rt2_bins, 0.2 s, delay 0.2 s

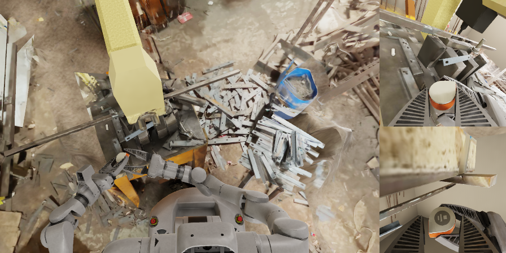R 372 322 87, 21 96 19, -98 21 4, 69. L 369 335 93, 77 -42 -48, -16 -86 49, 50. Camera 28 34 1241, 39 0 -92, -2 -100 0

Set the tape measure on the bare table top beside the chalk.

0 127 121 127 128 128 128 101 130 132 131 132 127 131 163
